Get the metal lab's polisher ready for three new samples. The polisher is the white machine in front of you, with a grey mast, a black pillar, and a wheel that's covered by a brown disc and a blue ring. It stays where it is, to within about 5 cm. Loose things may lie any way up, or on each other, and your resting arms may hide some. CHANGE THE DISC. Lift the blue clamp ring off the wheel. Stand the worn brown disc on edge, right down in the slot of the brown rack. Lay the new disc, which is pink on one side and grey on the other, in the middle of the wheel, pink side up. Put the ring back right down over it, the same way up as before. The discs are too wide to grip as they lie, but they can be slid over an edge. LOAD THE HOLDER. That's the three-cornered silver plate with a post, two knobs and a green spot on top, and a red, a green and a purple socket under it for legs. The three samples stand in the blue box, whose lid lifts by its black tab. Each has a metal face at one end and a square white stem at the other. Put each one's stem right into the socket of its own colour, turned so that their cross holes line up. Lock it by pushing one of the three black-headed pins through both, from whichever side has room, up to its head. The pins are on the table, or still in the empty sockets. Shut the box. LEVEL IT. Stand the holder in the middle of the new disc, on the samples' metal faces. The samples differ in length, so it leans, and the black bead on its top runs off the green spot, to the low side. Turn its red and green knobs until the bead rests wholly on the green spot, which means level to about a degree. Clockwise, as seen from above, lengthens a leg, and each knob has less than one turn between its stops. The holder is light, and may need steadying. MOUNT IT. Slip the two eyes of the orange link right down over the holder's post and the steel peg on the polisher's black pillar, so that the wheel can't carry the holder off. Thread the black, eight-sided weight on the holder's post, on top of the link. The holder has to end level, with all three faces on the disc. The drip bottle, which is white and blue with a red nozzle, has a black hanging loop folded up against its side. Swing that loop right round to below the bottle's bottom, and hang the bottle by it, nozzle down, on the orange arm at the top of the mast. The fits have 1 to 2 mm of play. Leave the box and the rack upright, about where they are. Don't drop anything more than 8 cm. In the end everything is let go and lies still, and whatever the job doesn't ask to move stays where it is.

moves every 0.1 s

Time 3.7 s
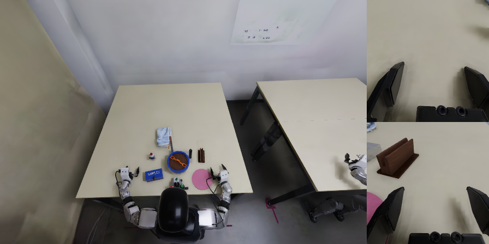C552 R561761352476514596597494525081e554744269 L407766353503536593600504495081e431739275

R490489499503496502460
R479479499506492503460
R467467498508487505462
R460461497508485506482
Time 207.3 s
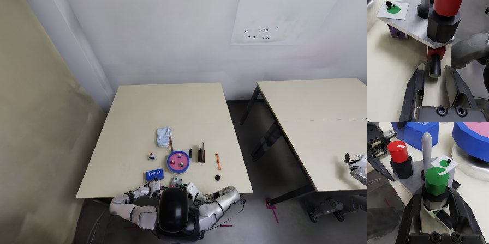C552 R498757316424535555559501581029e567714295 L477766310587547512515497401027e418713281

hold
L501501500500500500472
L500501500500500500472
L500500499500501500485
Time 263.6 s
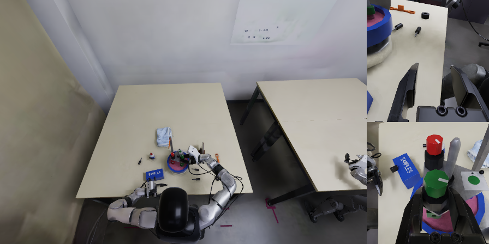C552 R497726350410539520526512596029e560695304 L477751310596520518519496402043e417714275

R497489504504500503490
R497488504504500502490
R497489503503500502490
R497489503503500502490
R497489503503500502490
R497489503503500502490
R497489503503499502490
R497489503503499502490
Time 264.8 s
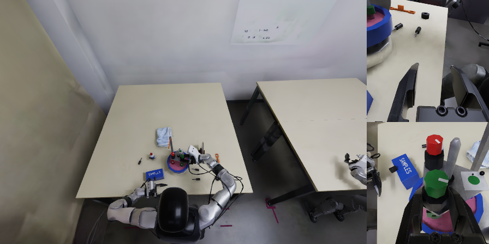C552 R498726351410538520526511596029e560695304 L477751310596520518519496402043e417714275

R497489502503499502490
R497489502503499502490
R497489503503500502490
R497489503503500502490
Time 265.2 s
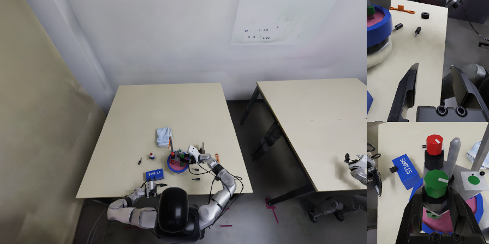C552 R497726351410538520526511596029e560695304 L477751310596520518519496402043e417714275

R497490502503500502490
R497491502503500502490
R497491502503500502490
R497491502503500502490
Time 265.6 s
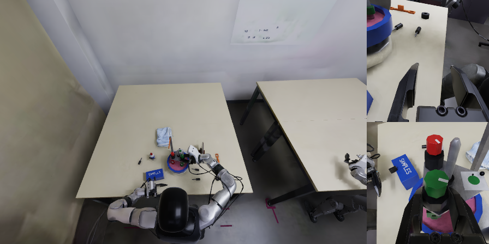C552 R497726351410538520526511596029e560695304 L477751310596520518519496402043e417714275

R497491501502499502490
R497491501502499502490
R497491501502499502490
R497491502502500502490
R497491502503500502490
R497491502503500502490
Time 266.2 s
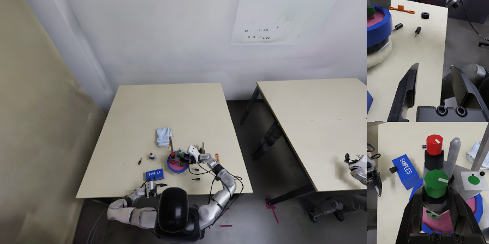C552 R497726351410538520526511596029e560695304 L477751310596520518519496402043e417714275

R497491502502500502490
R497491502502500502490
R497491501
R497491501502499502490
R497491501502499502490
R497491501502499502490
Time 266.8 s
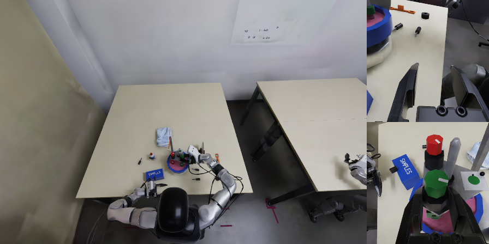C552 R497726351410538520526511596029e560695304 L477751310596520518519496402043e417714275

R497491502503500502490
R497491502503500502490
R497492502
R498493502
